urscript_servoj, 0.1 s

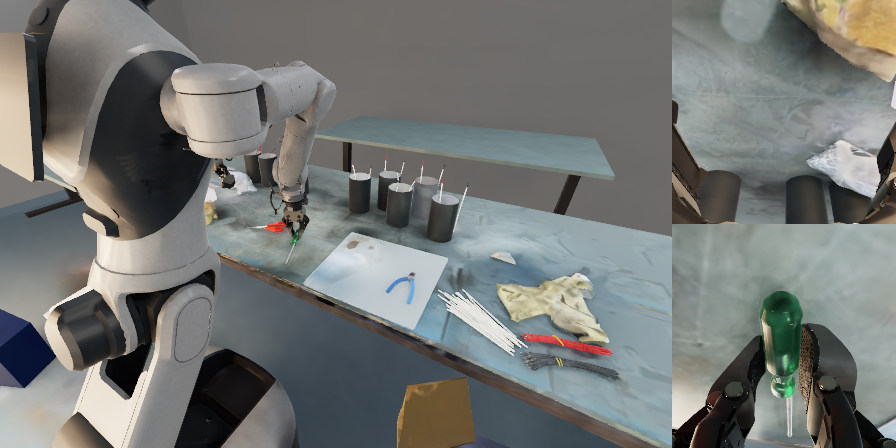R joints -169 98 118 -72 67 22 29, 383 -36 16, 0 0 -100, 39 -92 0, 23. L joints -35 -42 66 -101 134 -25 35, 370 340 136, 0 0 -100, -8 100 0, 120. Camera -315 -642 592, 73 46 -50, 52 -85 -1
servoj([-2.9433, 1.7096, 2.0536, -1.2567, 1.1617, 0.3842, 0.4991]) # right
rq_move(206) # right
servoj([-0.6112, -0.7381, 1.1437, -1.7565, 2.3319, -0.4334, 0.6102]) # left
rq_move(1) # left

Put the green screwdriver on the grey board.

servoj([-2.8623, 1.7198, 2.0422, -1.3241, 1.2147, 0.3739, 0.4972]) # right
rq_move(249) # right
rq_move(0) # left
